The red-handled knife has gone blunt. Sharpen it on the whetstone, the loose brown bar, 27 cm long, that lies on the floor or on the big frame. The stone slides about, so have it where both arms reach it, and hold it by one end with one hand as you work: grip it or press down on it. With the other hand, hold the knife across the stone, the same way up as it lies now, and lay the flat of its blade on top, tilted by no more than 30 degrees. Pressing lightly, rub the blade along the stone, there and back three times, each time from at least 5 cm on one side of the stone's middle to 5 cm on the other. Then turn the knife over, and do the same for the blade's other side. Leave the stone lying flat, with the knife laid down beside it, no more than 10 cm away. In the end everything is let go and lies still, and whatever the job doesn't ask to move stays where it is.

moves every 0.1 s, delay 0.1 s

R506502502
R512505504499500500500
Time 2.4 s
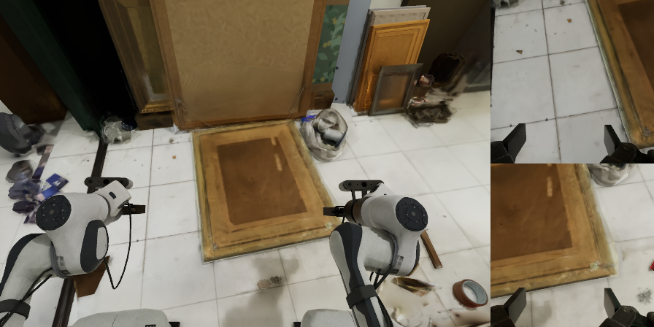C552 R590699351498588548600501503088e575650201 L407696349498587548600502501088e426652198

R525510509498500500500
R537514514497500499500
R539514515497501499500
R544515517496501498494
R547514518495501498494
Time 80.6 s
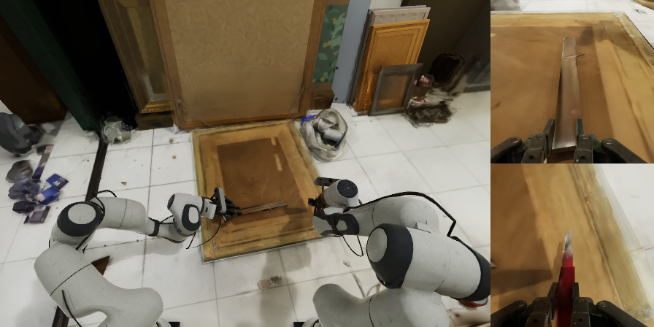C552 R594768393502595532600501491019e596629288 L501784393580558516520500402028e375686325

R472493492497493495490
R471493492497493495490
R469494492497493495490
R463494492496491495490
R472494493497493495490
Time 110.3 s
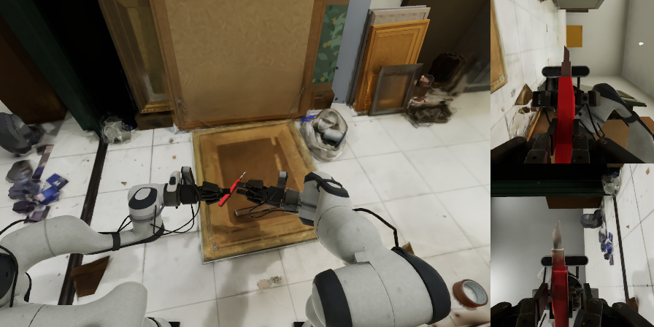C552 R498706379404502527502600499044e564625272 L492703371600498504498400499020e349676283

R496496497 L505503500
R497497498 L504503501
R498498499 L503503502
L502503503
L500503504
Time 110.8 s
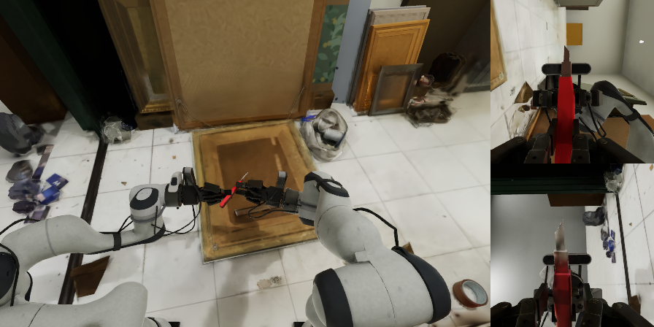C552 R498705378403500526500600500044e565625272 L494704370600499503499400499020e350676284

R499500500500500500509 L499502504
R500500500500500500509 L499502503
R500500500500500500508 L499501503
L499501502
hold
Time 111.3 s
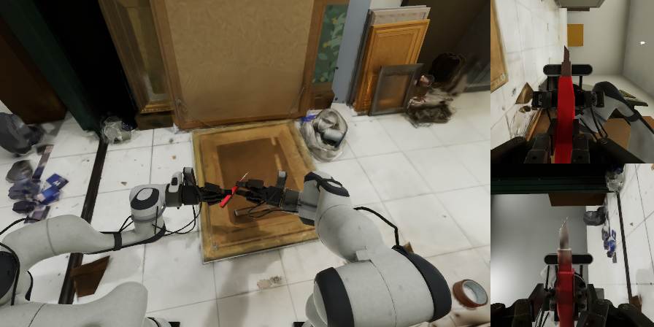C552 R498705378403500525500600500053e565625272 L494704370600499504499400500020e350676284

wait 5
R504500499
R508500498
R518501496
R529502495501500500500
R537507497505499498500 L498499501
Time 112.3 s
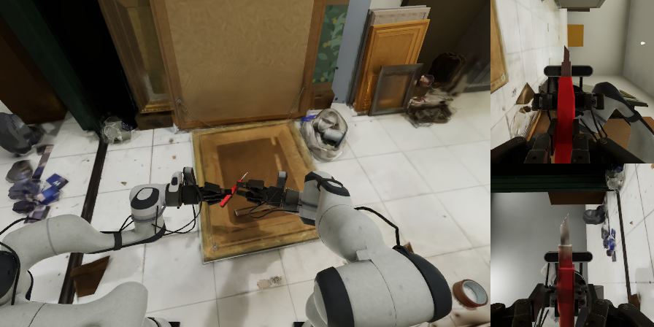C552 R499705377403500524500600500053e566625273 L494704371600499504499400500020e350676284

R542513500509497497500 L496499502
R540521506514494496509 L492501505500500502490
R536525512518491497509 L489503506
R533527519520490498513 L492511505500499508490
R531529525521489498506 L496518503499499514490
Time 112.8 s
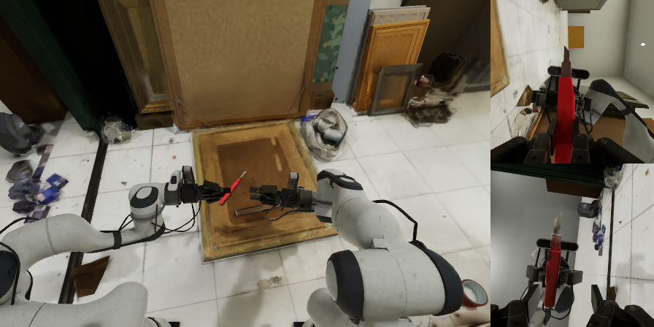C552 R512711376401506516508598516062e574625279 L493705373600500505500400499020e351674284

R530531528522489498510 L503528500499498521490
R529531528522489497505 L508535498498496527490
R528532527522489496507 L513539496498495531490
R527532525522489495500 L516543493497495533490
R526532524523489494500 L516546492497495534490
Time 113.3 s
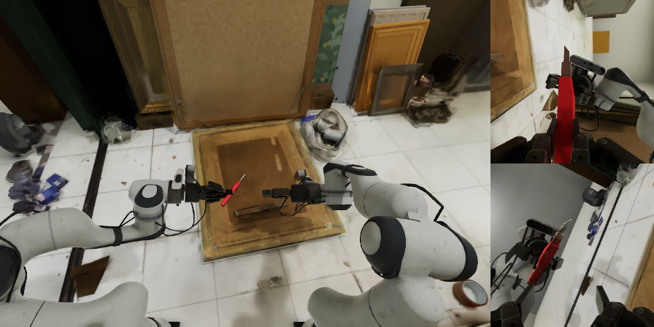C552 R524723382400509502509589544073e597633296 L494713375597521509521402499020e358662285

R524533523523489494500 L514548494497494534490
R523533523523489493500 L512548496497493534490
R522534523523488493500 L511547497498492534490
R522534523522488493500 L509547498498492533490
R523534523522488493500e508524526 L508547499498492533490
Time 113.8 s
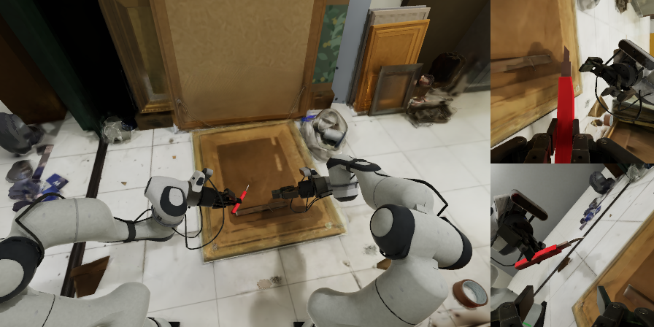C552 R536735388402519490507571570074e608643306 L502727373582555514555417502020e380641286

R523534523522489493500e506523524 L507547501498491533490
R524534523523488493500 L506545505499491533490
R523533522523488493500 L506544508500490533490
R524533523523488493500 L505543510500490533490
R524533523523489493500 L504544510500490533490
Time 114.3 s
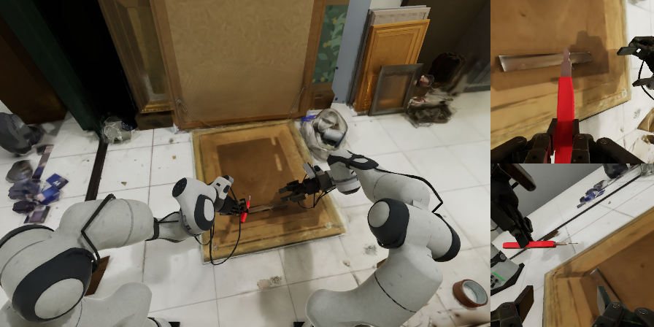C552 R546748394407533482500547588074e612651313 L508741370557580518581442506020e413627281

R524533523523489493500 L503544510499490533490
R524533523523488493500 L501543510499490532490
R524533522523488493500 L500541512500490531490
R521532522521489493500 L500539513500490529490
R518529520519490494500 L499535513501491526490
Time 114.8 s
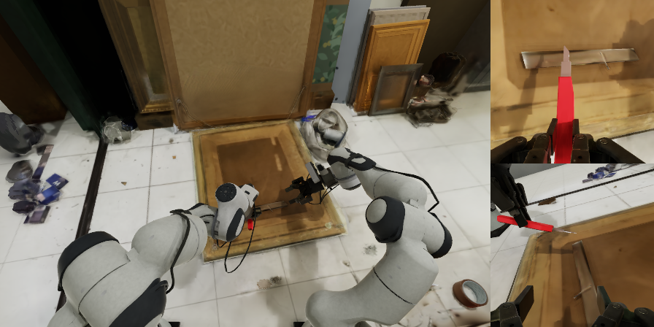C552 R557760400414547480488520597074e614657318 L514756368522595520596475512020e447628274

R513524516515492495500 L497529513501492521490
R507520513511495496500 L493524514502493516490
R502517510508496497500 L490519513501493511490
R500514508506497497500 L488515511501493508490e517512506
R499512506505498498500 L487512509500494505490e509507509
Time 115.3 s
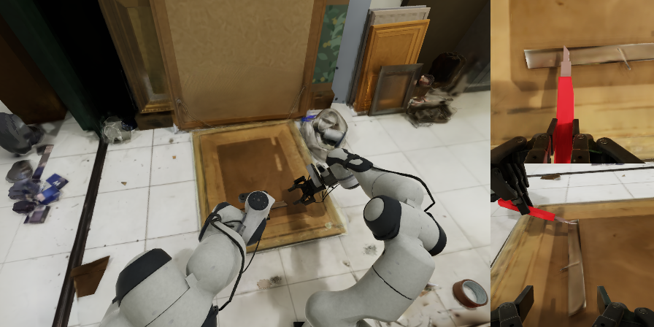C552 R563769404418554481480505598074e615661320 L517767369501597523599496515020e469638268

R498510506504499498500 L486509509499494504490
R498508505503499498500 L486505510499494503490
R497508504 L486505511499494502490
R496508504 L486506510500494502490
R495508503 L486508509500495502490
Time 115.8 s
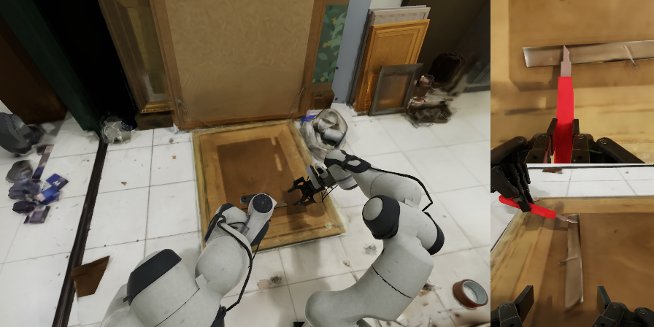C552 R563772404419556481478501597074e615663321 L518771369498597523599499515020e473641269

R496507503 L486506509500495501490
R496505503 L487504510500495501490
R497503503 L488501511500494500490
R498502504 L489499511501494500490
R498501504 L489499510501495500490
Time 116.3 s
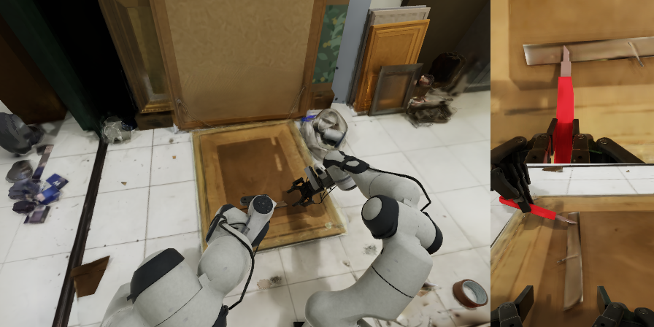C552 R562773404419556481477501597074e615664322 L517773369496597522599500515020e474641270

R498501504 L489499510501495500490
R498501503 L490499509501496500490
R498501502 L492499507500497501490
L496499503
hold
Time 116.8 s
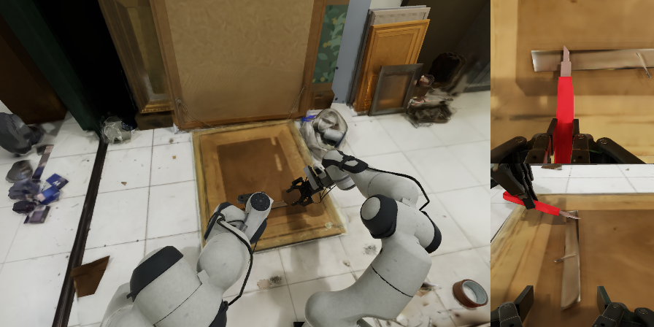C552 R561774405420557481477501597074e614664322 L514773372496597523598500520020e473641271

L502500498
L501500497
L500500498
hold
hold
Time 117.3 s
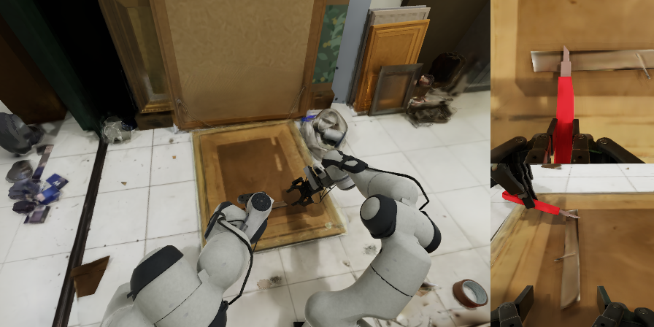C552 R562774405420557481477501597074e614664322 L514773372495597523598500520020e473641271

hold
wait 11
R498501499
R497503499
R493510499501500501493
R489517499501500501493
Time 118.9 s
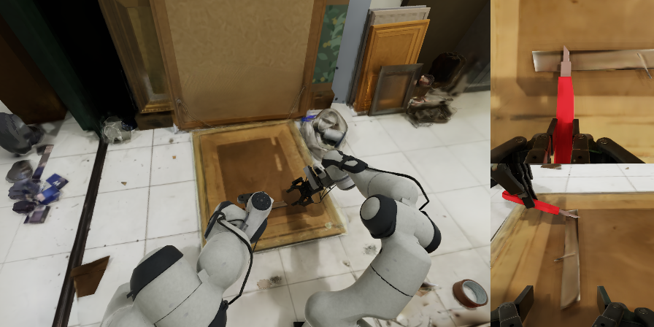C552 R562774405420557481478501597074e614664323 L514773372495597522598501520020e473641271

R489517499501500501494
R488519499501500501494
R488519500501499501494
R489518500501499500494
R491516500
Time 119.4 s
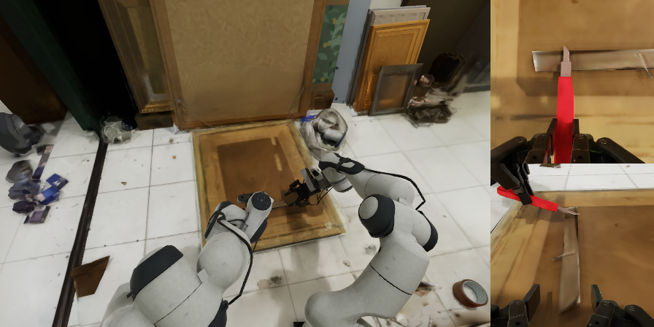C552 R559779405420557481478502598061e614666324 L514773372495597522598501520020e473641271

R493515501502499500494
R494514500502499500494
R495514500502499500495
R495513500
R495513500
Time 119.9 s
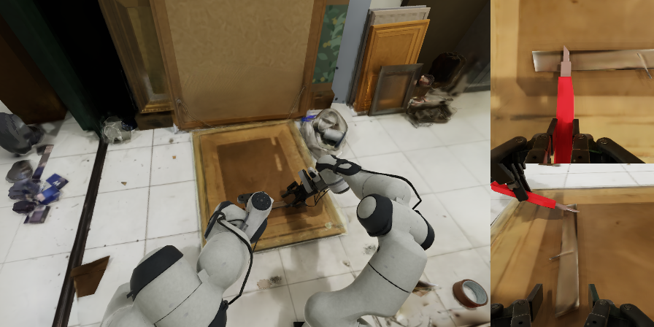C552 R556782405420557481478502598055e614668325 L514773372495597522598501520020e473641271

R496512500
R497511500502499500484
R498509500502499500484
R499508500502499500485
R499507500
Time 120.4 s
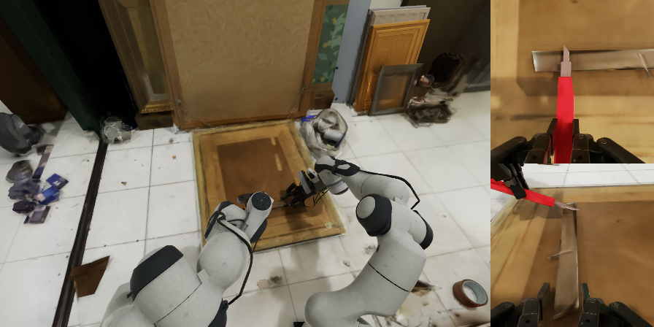C552 R556783405420557481478502598039e614669326 L514773372495597522598501520020e473641271

R499507500
R499506500
R499505499
R500503500
hold
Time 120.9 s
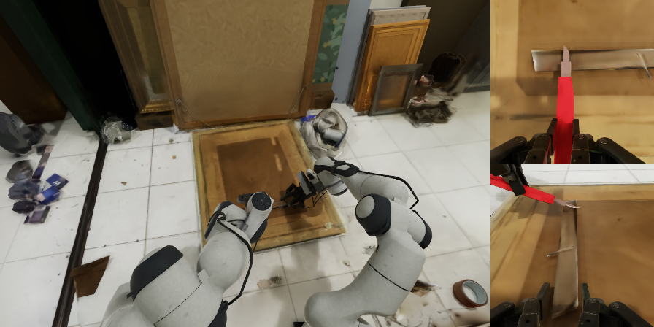C552 R555785405420557481478501597039e614669326 L514773372495597522598501520020e473641271

hold
R500499501500500500493
R500499501500500500493
R500499501500500500494
R500499501
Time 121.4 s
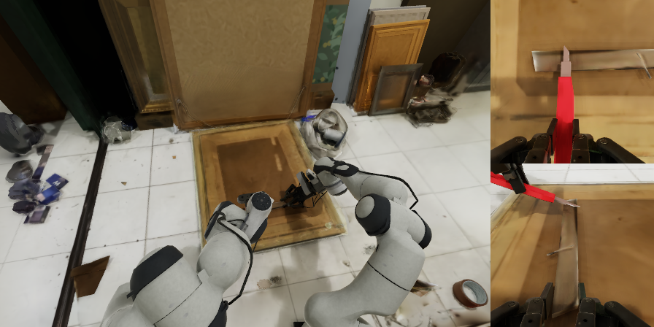C552 R555785405420557481477501597032e613669326 L514773372495597522598501520020e473641271

R500499501
R500499500
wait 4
R500499500500500500493
R500499500500500500493
R500499500500500500493
hold
hold
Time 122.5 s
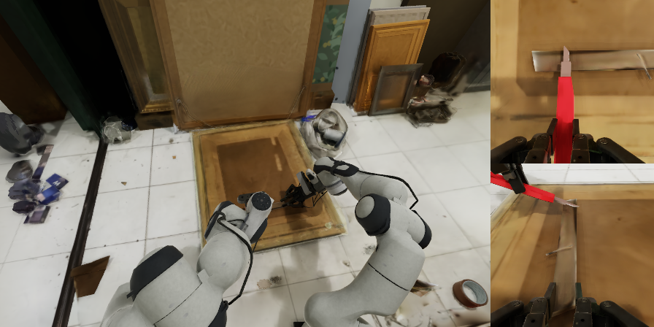C552 R555785405420557481477500597025e613669326 L514773372495597522598501520020e473641271

hold
hold
hold
hold
hold
R500499499500500500476
R500499499500500500476
R500499499500500500476
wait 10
L500505501
L501510501
L501510501498500499490
L501510501496500498490
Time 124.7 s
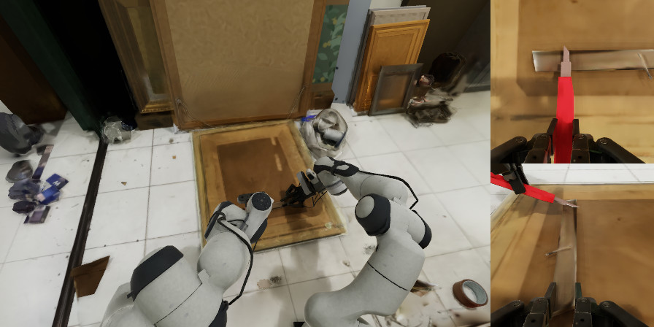C552 R555785405420557481477500597024e613669326 L514773372494597522598501520020e474642272

L511509503494499497490
L521507506492499496490
L537505510492499496490
L548505513493499497490
L549506514494500497490
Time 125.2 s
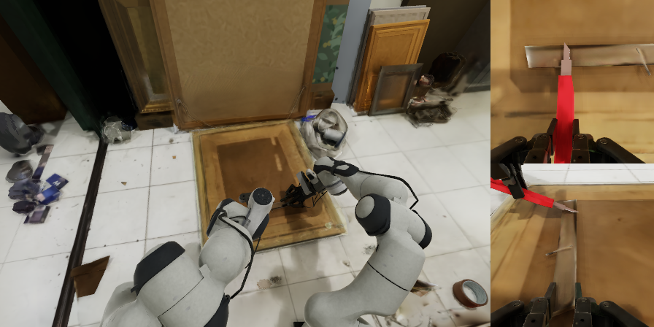C552 R555785405420557481477500597024e613669326 L517774371496599515598501520020e475643274

L552509516496499498490
L553511517497499499490
L554511518498498499490
L544510515498497499490e518527519
L545510515498496498490e517528521
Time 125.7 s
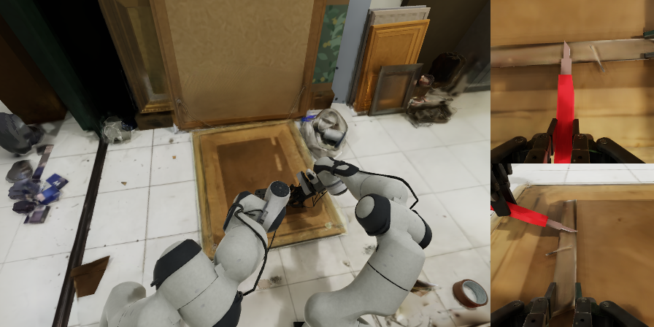C552 R555785405420557481477501597024e613669326 L534774375496599512599502517020e481650278

L546509515498496498490
L544507515498496498490
L542507515498496498490
L539507514498496498490
L522508510497496498490
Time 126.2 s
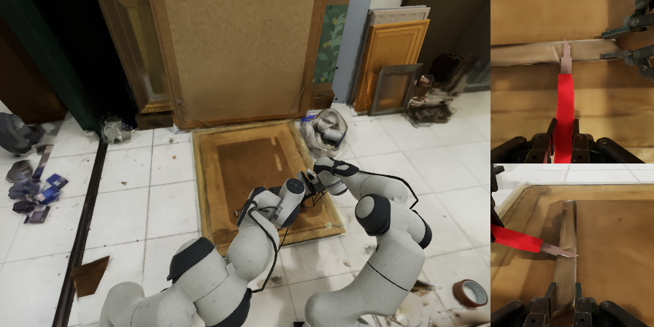C552 R555785405420557481477500597024e613669326 L548775377496599511599502516020e486658282

L507507506497496498490
L486506500497495497490
L472504495496495497490
L460503490496496496490
L453499485496497496490
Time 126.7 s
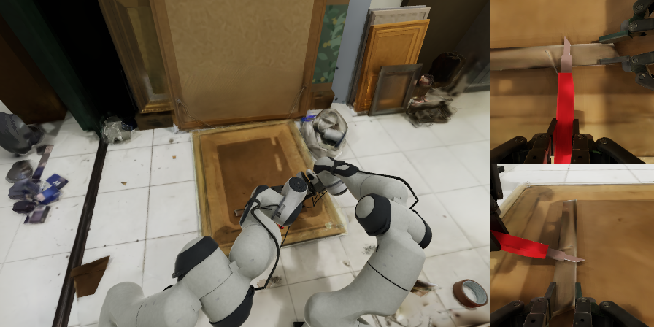C552 R555785405420557481477500597024e613669326 L546777379494599510598504518020e487660284

L457496483497498495490
L456494479497498495490e467460497
L456493477497499495490e465460496
L461493478497499495490
L459493478498500496490
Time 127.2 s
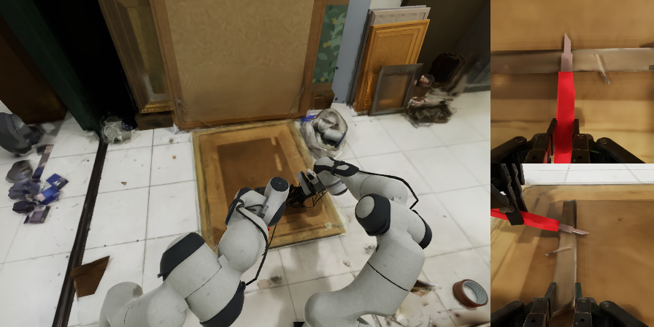C552 R555785405420557481477500597024e613669326 L530778377495600507598503520020e481652283

L457493479498500496490
L461493482498500497490
L467492484497500496490
L489492489496501496490
L508493495495501496490
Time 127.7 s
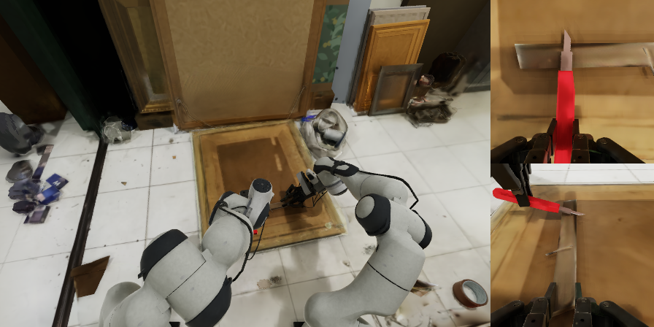C552 R555785405420557481477500597024e613669326 L516778373496600504598503521020e475645282

L529494501494501496490
L544496505494500496490
L548497510495500496490
L551502515496498497490
L553507517497497498490
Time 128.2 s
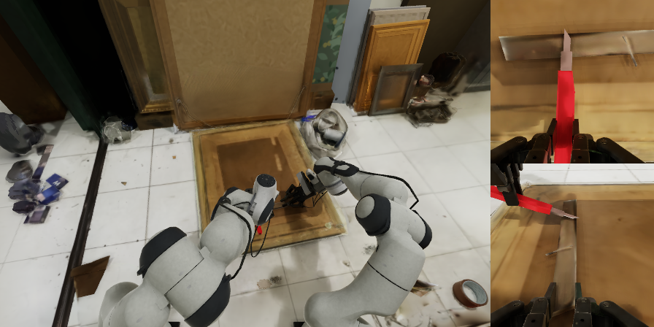C552 R555785405420557481477500597024e613669326 L524774372499600499598502517020e475646284

L556509518497496498490
L545510516498496498490e516528522
L546509516498496498490e515530523
L547508516498496498490
L545505516498496498490
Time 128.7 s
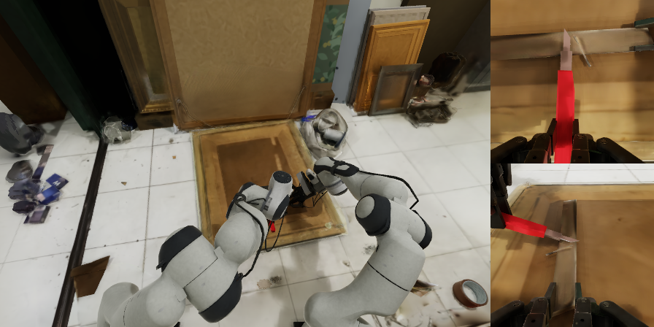C552 R555785405420557481477500597024e613669326 L539776375499600497599501516020e481654288

L543504515498496498490
L540505514497496498490
L523505510497495498490
L508504507497495498490
L487503502497495498490
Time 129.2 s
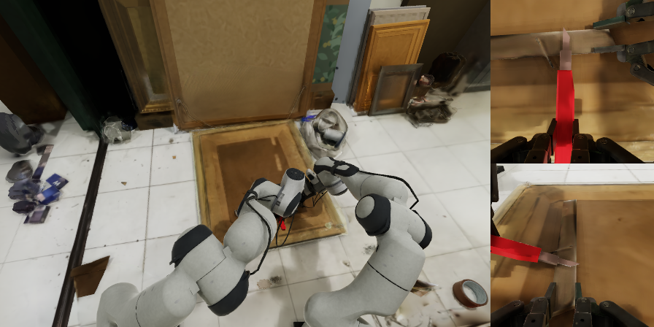C552 R555785405420557481477500597024e613669326 L550776378499600496599502516020e485661292

L473502496496495497490
L461500491496496497490
L453497486496497496490
L457494483497497495490
L456492480497498495490
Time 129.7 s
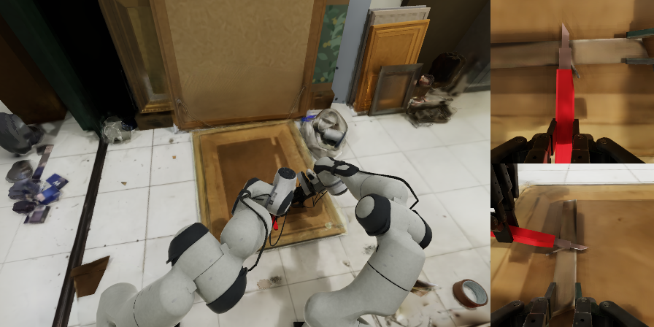C552 R555785405420557481477500597024e613669326 L540779379497600494598504518020e483659292

L456492479497498495490e466460494
L461492480498499495490e468464494
L459492481498499496490
L457492482499500496490
L462492484498500496490
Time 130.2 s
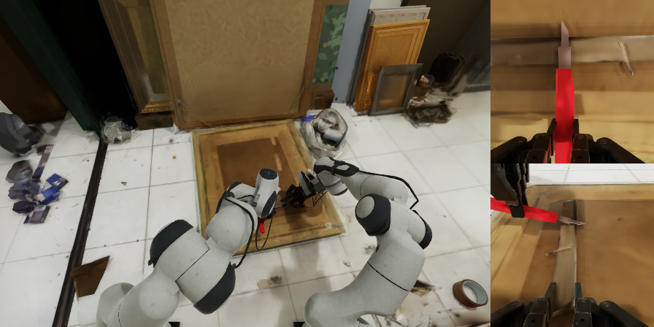C552 R555785405420557481477500597024e613669326 L524778374499600491598503520020e476650291

L468491486498500496490
L488491492496500496490
L507492497495500496490
L528493503495500496490
L544495507495500496490
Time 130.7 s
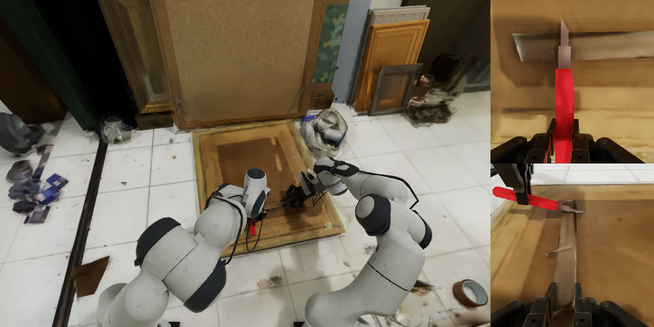C552 R555785405420557481477500597024e613669326 L516778371500599487598503520020e471646291

L549497511495499496490
L553502515496498497490
L554507517497496498490
L557508518497496498490
L546508516498496498490
